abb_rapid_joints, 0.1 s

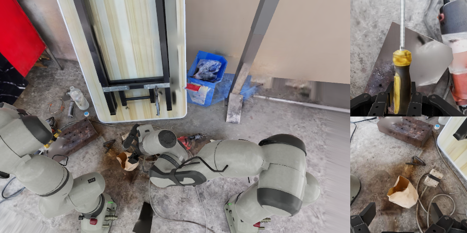R joints 38 -6 31 -142 14 171 -12, 226 176 272, 22 53 -82, 93 -38 0, 88. L joints 28 5 17 -136 -15 134 -100, 352 702 131, 3 -17 -98, 41 90 -14, 30. Camera -159 -46 1240, 51 2 -86, 1 -100 -1
T_ROB_R: MoveAbsJ [37.9,-5.6,31.5,-141.5,13.8,171.1,-11.7], vmax, fine, tool0;
T_ROB_R: g_MoveTo 88.1;
T_ROB_L: MoveAbsJ [28.2,5.3,17.2,-136.0,-14.7,133.8,-100.2], vmax, fine, tool0;
T_ROB_L: g_MoveTo 29.9;

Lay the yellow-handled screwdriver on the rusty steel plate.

T_ROB_R: g_MoveTo 88.2;
T_ROB_L: MoveAbsJ [28.4,7.9,17.2,-134.6,-16.2,134.7,-99.5], vmax, fine, tool0;
T_ROB_L: g_MoveTo 0.0;
